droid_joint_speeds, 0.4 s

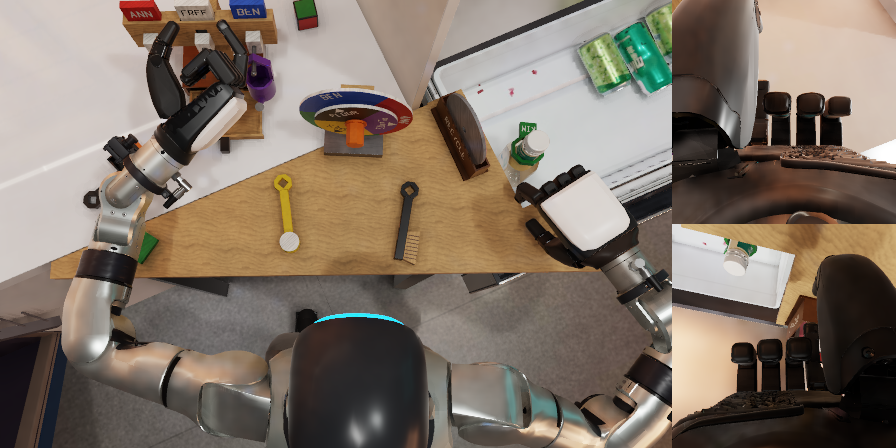R joints 19 -59 -45 10 -26 -68 14, 244 -257 78, 16 57 -81, 73 48 49, 33, tips -64 76 186, -70 127 192, -56 85 122, -74 95 116, -93 101 109. L joints -36 79 -33 7 106 25 37, 444 197 238, 100 2 7, -2 100 0, 48, tips -25 -62 198, -26 -130 205, -29 -83 134, -49 -87 131, -70 -93 128. Camera 81 27 878, 18 0 -98, -1 -100 0

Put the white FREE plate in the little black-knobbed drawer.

[0.00, 0.00, 0.00, 0.00, 0.00, 0.00, 0.00, 0.64, 0.000, 0.000, 0.000, 0.000, 0.000, 0.000, 0.000, 0.000, 0.000, 0.000, 0.000, 0.000, 0.000, 0.000, 0.000, -0.27, -0.28, -0.06, 0.50, 0.06, -0.08, 0.28, 0.42, 0.000, 0.000, 0.000, 0.000, 0.000, 0.000, 0.000, 0.000, 0.000, 0.000, 0.000, 0.000, 0.000, 0.000, 0.000]
